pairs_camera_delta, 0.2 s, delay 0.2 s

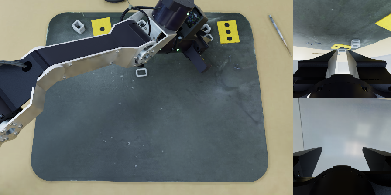R 356 -46 580, 18 -93 32, -98 -12 19, 88. L 131 -134 757, 66 -14 73, -50 -81 30, 18. Camera 706, -1 -35 -94

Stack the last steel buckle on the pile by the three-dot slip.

L: position x=+0 y=-26 z=+15 rotation rx=+0.1 ry=+0.0 rz=+0.1 grip=-6
